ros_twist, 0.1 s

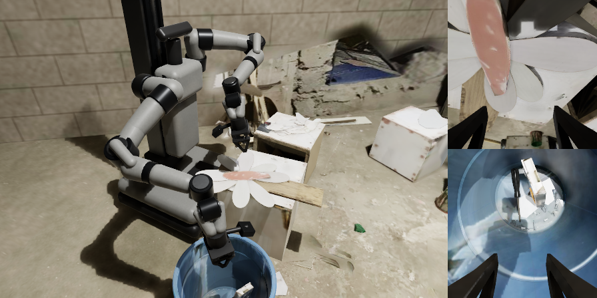R 481 -432 337, 9 8 -99, 75 -66 1, 45. L 355 -16 460, 22 12 -97, -45 89 1, 61. Base. Camera 722 -851 1064, -40 72 -56, 88 48 0

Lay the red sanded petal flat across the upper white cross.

finished: true
